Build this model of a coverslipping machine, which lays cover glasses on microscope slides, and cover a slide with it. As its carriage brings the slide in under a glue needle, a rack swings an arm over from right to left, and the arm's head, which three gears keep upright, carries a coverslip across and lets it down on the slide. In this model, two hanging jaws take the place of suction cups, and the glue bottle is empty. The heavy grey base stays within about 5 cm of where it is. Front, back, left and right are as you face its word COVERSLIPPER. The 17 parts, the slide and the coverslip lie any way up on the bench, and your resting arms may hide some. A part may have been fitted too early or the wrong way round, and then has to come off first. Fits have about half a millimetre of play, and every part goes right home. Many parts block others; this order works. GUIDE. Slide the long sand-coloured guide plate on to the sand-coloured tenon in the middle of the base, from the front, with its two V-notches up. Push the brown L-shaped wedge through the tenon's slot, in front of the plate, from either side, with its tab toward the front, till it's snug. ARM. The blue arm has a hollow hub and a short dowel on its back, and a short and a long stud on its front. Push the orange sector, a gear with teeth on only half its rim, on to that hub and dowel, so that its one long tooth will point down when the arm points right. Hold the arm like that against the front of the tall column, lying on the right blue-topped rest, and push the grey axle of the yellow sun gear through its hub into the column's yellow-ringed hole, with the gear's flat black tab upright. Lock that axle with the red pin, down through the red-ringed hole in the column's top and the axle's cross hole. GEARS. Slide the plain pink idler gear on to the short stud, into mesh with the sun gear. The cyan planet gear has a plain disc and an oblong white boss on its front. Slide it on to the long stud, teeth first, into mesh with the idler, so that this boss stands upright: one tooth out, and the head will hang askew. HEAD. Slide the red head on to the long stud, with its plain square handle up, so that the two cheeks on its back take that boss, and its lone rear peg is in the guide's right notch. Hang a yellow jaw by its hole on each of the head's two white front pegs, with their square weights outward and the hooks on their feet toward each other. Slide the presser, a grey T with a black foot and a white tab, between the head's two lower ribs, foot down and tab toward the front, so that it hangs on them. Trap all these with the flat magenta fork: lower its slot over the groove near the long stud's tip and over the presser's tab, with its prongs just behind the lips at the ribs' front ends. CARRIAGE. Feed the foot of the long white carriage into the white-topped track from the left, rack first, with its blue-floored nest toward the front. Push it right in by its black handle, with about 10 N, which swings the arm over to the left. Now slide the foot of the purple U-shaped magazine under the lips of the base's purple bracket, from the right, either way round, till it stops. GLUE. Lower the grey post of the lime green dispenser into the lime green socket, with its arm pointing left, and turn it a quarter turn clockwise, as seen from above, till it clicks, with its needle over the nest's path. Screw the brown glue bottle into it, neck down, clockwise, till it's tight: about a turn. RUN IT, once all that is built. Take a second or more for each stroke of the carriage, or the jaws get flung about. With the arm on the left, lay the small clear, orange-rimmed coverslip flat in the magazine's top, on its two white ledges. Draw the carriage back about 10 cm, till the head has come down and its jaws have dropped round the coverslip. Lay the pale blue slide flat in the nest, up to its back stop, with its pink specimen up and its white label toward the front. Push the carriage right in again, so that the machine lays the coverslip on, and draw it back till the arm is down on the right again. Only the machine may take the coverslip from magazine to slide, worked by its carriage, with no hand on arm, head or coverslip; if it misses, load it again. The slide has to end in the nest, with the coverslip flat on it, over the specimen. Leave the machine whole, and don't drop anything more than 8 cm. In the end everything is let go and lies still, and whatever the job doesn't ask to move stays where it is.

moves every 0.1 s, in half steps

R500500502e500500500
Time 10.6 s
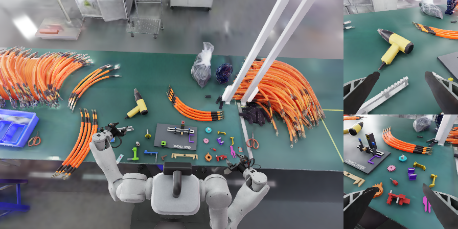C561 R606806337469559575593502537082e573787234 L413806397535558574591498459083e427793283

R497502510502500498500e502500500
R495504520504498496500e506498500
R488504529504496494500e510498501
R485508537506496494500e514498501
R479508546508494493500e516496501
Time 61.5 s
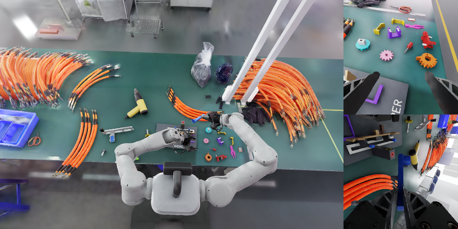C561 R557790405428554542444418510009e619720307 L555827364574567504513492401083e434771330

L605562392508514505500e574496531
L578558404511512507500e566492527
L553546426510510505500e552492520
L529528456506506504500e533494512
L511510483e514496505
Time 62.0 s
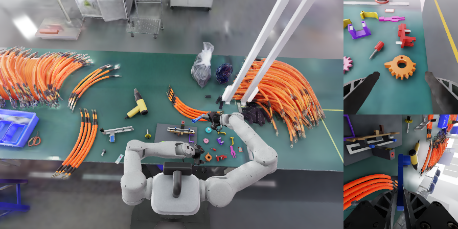C561 R557790405428554542444418510009e619720307 L570839346571570504506499400083e447770335

L504498498
hold
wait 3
L518512501
L532526504
L532530498
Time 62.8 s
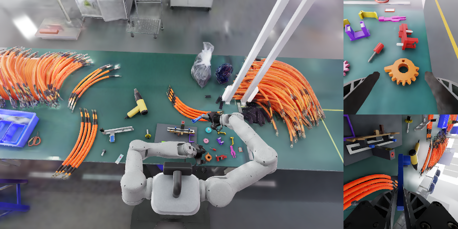C561 R557790405428554542444418510009e619720307 L574841347571570504506500400083e451771335

L528526496
L520520497
L514516497
L510512497
L508508497
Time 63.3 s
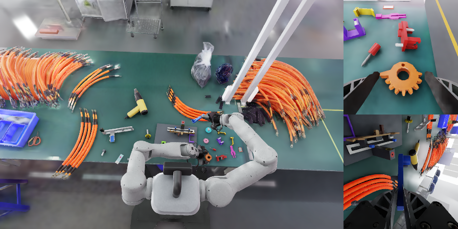C561 R557790405428554542444418510009e619720307 L578845347571570504506500400083e457772334

L504504498
L502504498
L500502498500500500460
L500502496500500500460
L500502498500500500460
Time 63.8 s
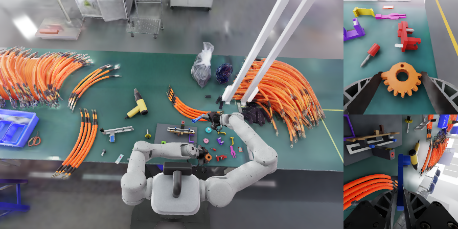C561 R557790405428554542444418510009e619720307 L578846347571570504506500400068e457773334

L500502498500500500460
L500502498500500500460
L500498498
L498494498
L500472500
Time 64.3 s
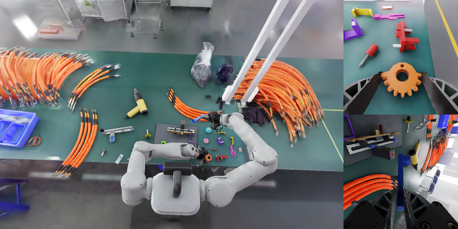C561 R557790405428554542444418510009e619720307 L578845346571570504506500400068e457772334

L500452504
L502442506
L500444506
L500466506
L500486506
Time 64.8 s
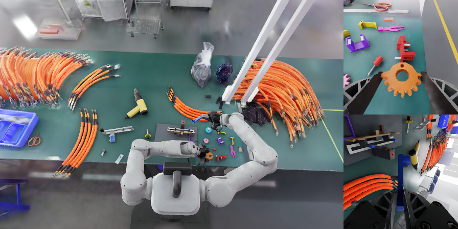C561 R557790405428554542444418510009e619720307 L579834346571570504506500400068e454769336

L498498504
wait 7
L489498511496498498490e490494503
L463492539488494495490e465482508
L425476581477488486490e431464513
L392446626474482476490e401446511
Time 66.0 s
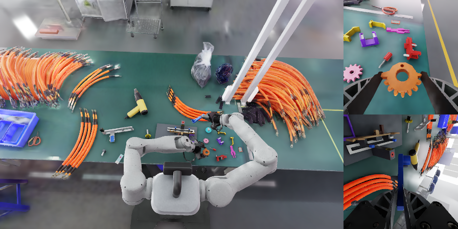C561 R557790405428554542444418510009e619720307 L569829356577563498510485402068e444764337

L365410662478476465490e384432502
L348368675485472457490e379424488
L335340670497472454490e384424476
L340334645507476455490e399432467
L363358608512482465490e426448467
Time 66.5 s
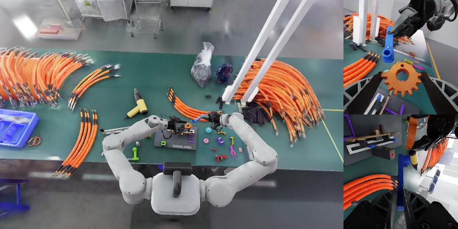C561 R557790405428554542444418510009e619720307 L533793393596527511519471406068e418748334

L410410562511488479490e454468475
L462462525505494492490e481486489
L492494505
hold
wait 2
L522506502e515504511
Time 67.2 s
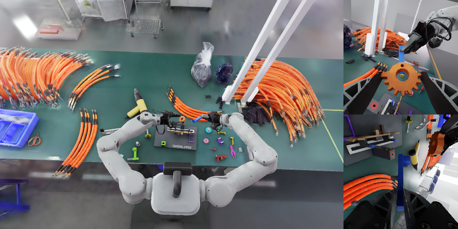C561 R557790405428554542444418510009e619720307 L525785399596521516522473406068e414745332

L567516513e548516531
L605522515e573524543
L595518505e567522535
L548508499e533512516
L510502501
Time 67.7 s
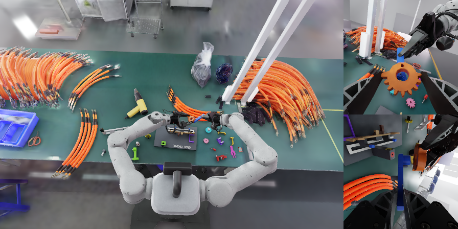C561 R557790405428554542444418510009e619720307 L542788401597521516521473406068e425748338

hold
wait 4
L502506500
L504510500500500498490
L506512500
L506510500500502498490
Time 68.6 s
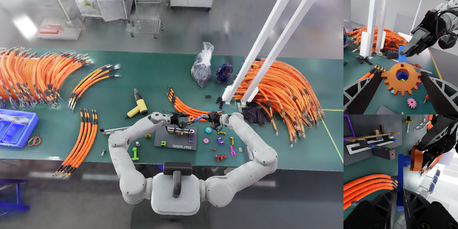C561 R557790405428554542444418510009e619720307 L542790402597520516521473406068e426749338

L504504498
hold
hold
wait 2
L504500496
L504502496
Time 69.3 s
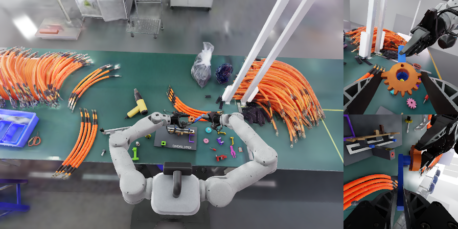C561 R557790405428554542444418510009e619720307 L543790402597519515520473406068e427750338

L506504498
L506506500
L504508500
L504508498
L506508498
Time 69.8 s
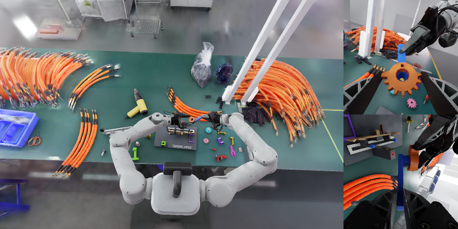C561 R557790405428555542444418510009e619720307 L543791402597519516520473406068e428750338

L504504498
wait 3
L506504498
L508508497
L506508498
L506506498
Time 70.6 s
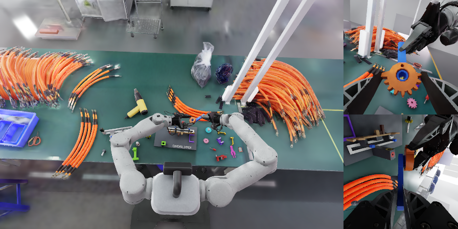C561 R557790405428555542444418510009e619720307 L544793401597519516521473406068e429751339

L506506498
L504506498
L504504498
L502502498
L502502498
L502502498
L502502498
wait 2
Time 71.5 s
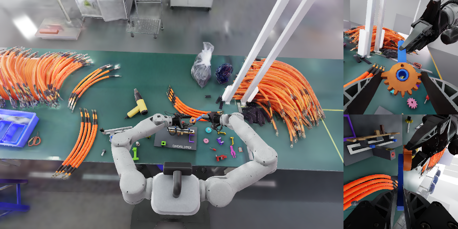C561 R557790405428555542444418510009e619720307 L545794401597519516521473406068e429752339

L502502498498500500515
L502502498498500500515
L500500498500500500512
L496498504
L496498504
L496500504
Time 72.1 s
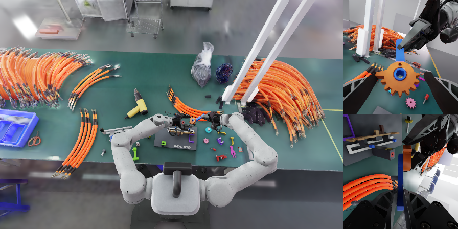C561 R557790405428554542444418510009e619720307 L546794400597519515520472406081e429752339

L496500504
hold
hold
L484496497
L470492494
L462492497
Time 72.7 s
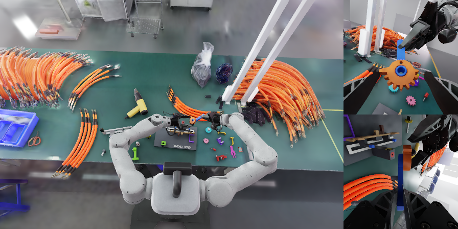C561 R557790405428554542444418510009e619720307 L541793400597519515520473406081e426751337

L462492495
L476496498
L486484499
L488470495
L482464497
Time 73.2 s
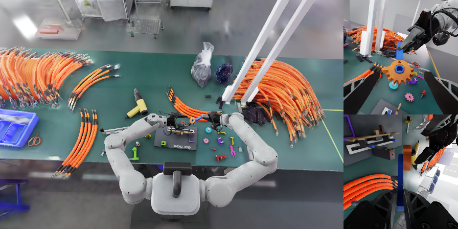C561 R557790405428554542444418510009e619720307 L536789399597519515520473406081e421749335

L480464499
L488476501
L498490502
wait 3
Le500500500
L500502506498496500500e500498500
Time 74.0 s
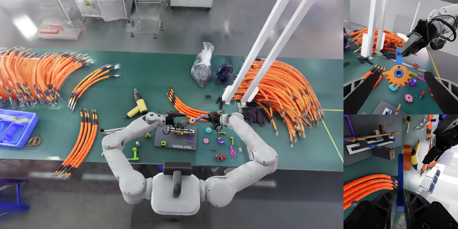C561 R557790405428554542444418510009e619720307 L534786400597519516521473406081e419746334

L501504514496490500500e500496500
L501508518496486502500e498496500
L500510524496482504500e496494500
L494514528494476504500e496492500
L488520529492472507500e494490498
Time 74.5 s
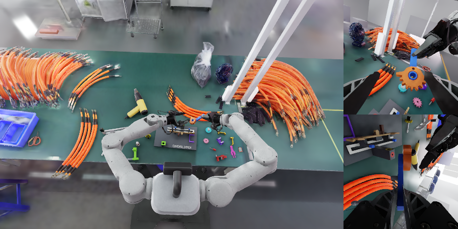C561 R557790405428554542444418510009e619720307 L533789406592524532539469413081e418745335

L484526529491472509500e494490498
L478532530489468511500e496490500
L468540526487466513500e494490498
L459548519485466515500e494488498
L449554516485462517500e494488498
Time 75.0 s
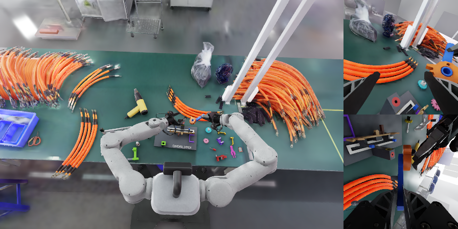C561 R557790405428554542444418510009e619720307 L524800414573539556568466435082e417743334

L440558506483462519500e494488498
L431564495481464521500e494486498
L423566485480464525500e494486498
L416566474480464527500e494488498
L411562462480466529500e494488496
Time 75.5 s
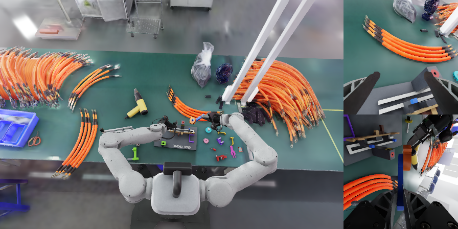C561 R557790405428554542444418510009e619720307 L504817411539564567592476469082e416739334

L406558452480466529500e494488496
L406552444480468531500e494488498
L406546438480472531500e494488496
L409536436480476529500e494488496
L411526434482478529500e494490496
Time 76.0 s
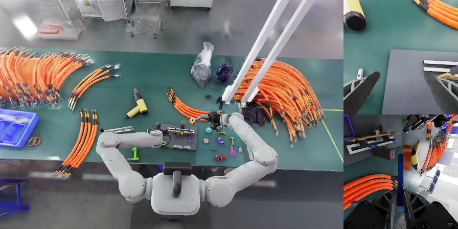C561 R557790405428554542444418510009e619720307 L479830396500581558600502498082e414737334

L419518435484480529500e494492496
L430512441486482525500e496492498
L440508448487486521500e496492498
L451504457489490517500e496494498
L466500468493494513500e496496498
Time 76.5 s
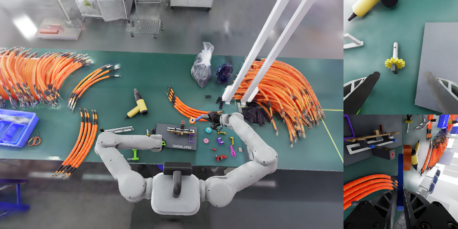C561 R557790405428554542444418510009e619720307 L462832382476585547597522510082e414735333

L481500481497496508500e498498498
L491500493e500500500
hold
hold
hold
hold
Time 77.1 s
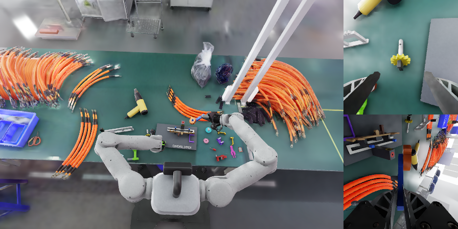C561 R557790405428554542444418510009e619720307 L461832381473585546596525511082e414735333

L498506500500500500480
L498508504500500500480
L496510506500500500489
L496510504
L496512504500502500479
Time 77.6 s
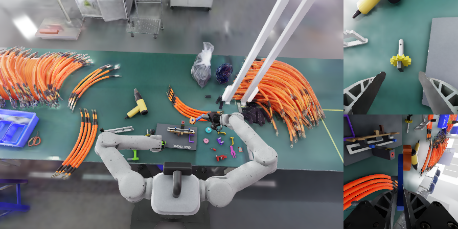C561 R557790405428554542444418510009e619720307 L460834382473585546596525511062e414736333

L496512506500502500479e507490508
L496512506500500500489e509490507
L497506510
L499508508500502500479
L496510506500502500479
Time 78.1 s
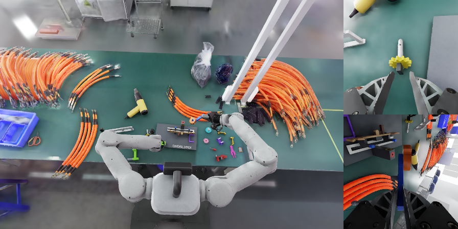C561 R557790405428554542444418510009e619720307 L459836383474585546596525510027e415735334

L496510504500500500489
L496510504
L498510506
L498512506
L496512504
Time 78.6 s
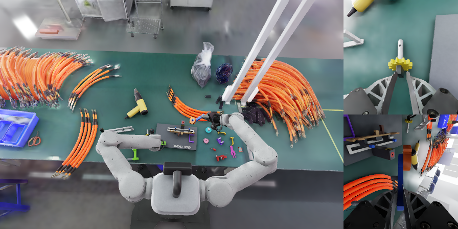C561 R557790405428554542444418510009e619720307 L458839385474585546596524510021e415736334

L496510502
L498510504
L498512506
L496512506
L496510504
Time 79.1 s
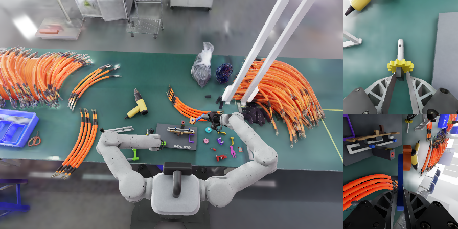C561 R557790405428554542444418510009e619720307 L457841386474585546596524510021e416737335

L498506502
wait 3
L502502500
hold
L502502500500500500479
L500500500500500500480
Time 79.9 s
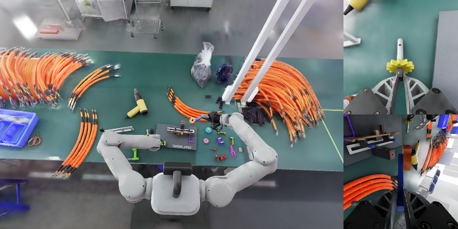C561 R557790405428554542444418510009e619720307 L458842386474585546596525510009e416737335

L500500500500500500492
L500500500500500500492
L500500500500500500492
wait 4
L500476500
L500452500
L500438506
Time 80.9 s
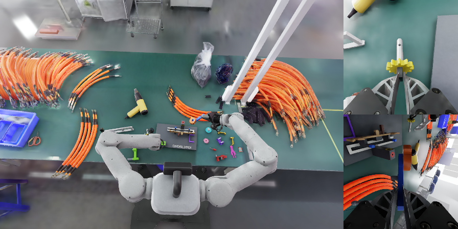C561 R557790405428554542444418510009e619720307 L458836385473585545596525509009e415735334

L500438506
L500462504
L498486504
hold
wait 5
R500500504e500500502
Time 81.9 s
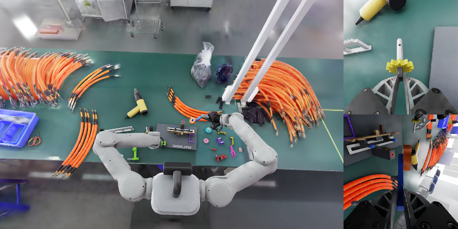C561 R557790406428554542444418510009e619720308 L457830386474585546596525510009e413731333

R501498514500506500492e498502502
R502494528498516502492e498504504
R501492540498522504492e498508504
R503494548496526506492e498512506
R507496550491532509492e497514508
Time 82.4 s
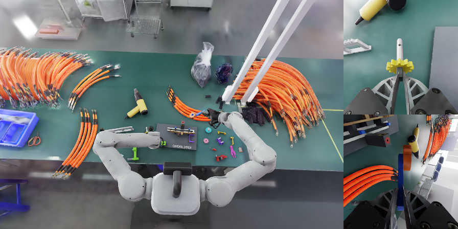C561 R559789415435554554450417523009e619722309 L457830386474585546596525510009e413731333

R513502547485538509492e497514508
R513508541479540512492e497516508
R508516528471540514492e497520508
R503524510463540517492e497520508
R495530492457538519492e497520508
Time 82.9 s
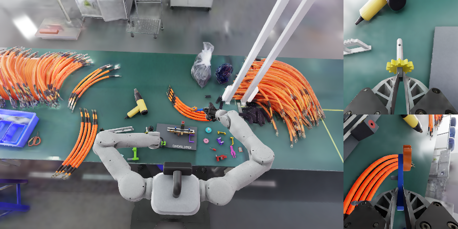C561 R562793422451563560476424560009e618726311 L457830386474585546596525510009e413731333

R482534471452532523492e497522508
R469532454448526526492e496522506
R456524441444522528492e496522506
R445512430444516530492e496520506
R441502426448510530492e496518504
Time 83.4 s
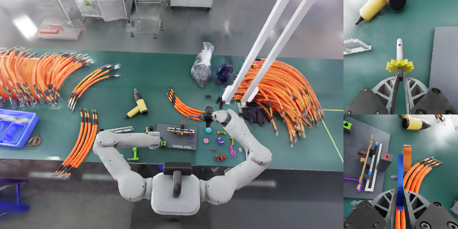C561 R553800407444575535507463593009e617731312 L457830386474585546596525510009e413731333

R441492428452506527492e496516504
R443482432458502525492e496516504
R452476443465500522492e498512502
R465480458475498518492e498510502
R480488477487498511492e498506502
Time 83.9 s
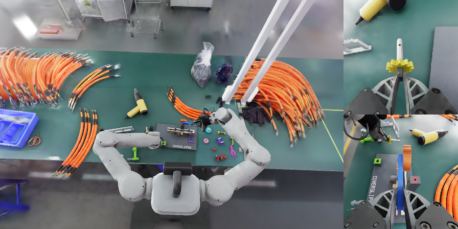C561 R541796393431571512512495599009e617734313 L457830386474585546596525510009e413731333

R493496492494500504492e500502500
hold
hold
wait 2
R501528508e493514509
R502594524e477546522
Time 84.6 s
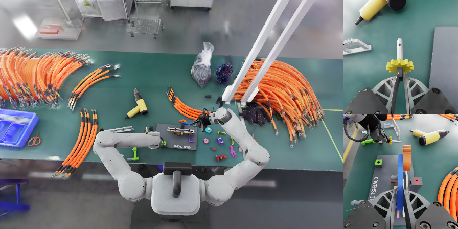C561 R540799394429570511512497599009e616737314 L457830386474585546596525510009e413731333

R504650524e464574529
R503636508e469566518
R502564498e486532505
R500512502
R500498504
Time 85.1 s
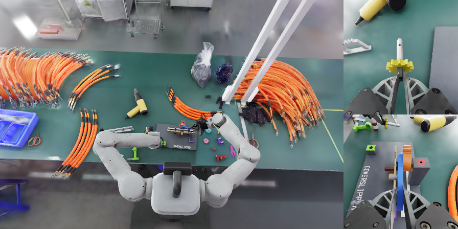C561 R541819395429570510512498599009e611747318 L457830386474585546596525510009e413731333

hold
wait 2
L522490502504502498492e511496509
L576470503512508495492e536488528
L636448495519516491492e567480547
L661440479521520488492e586472552
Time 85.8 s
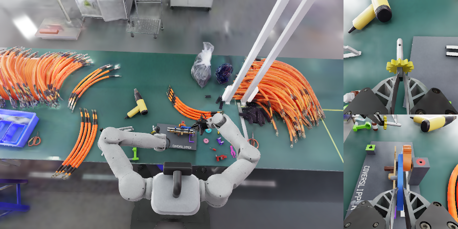C561 R541820396429570510512498599009e611747318 L475823385480581555598519507009e420729338

L642444468517520491492e583470544
L594464471510516493492e560478528
L541484487504508496492e525490510
L510496499
hold
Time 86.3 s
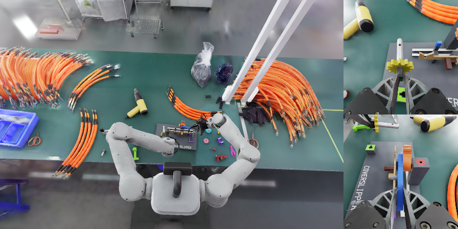C561 R541820396429570510512498599009e611747318 L490817381488578561599515500009e433725344

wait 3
L520504501504502498492e519504509
L566516497508506493492e560512522
L619530488511514489492e602524531
L653536473515520485492e626532527
L650532462513520483492e621530516
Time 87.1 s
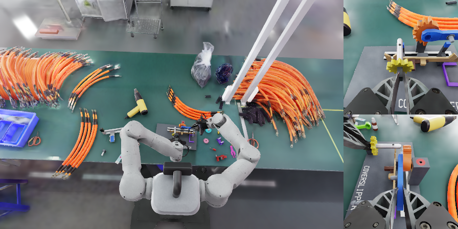C561 R541820396429570510512498599009e611747318 L515822379501572570600505493009e449729348

L606522465507516487492e585522506
L545510483502508496492e536510501
L508504495
hold
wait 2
R500504502
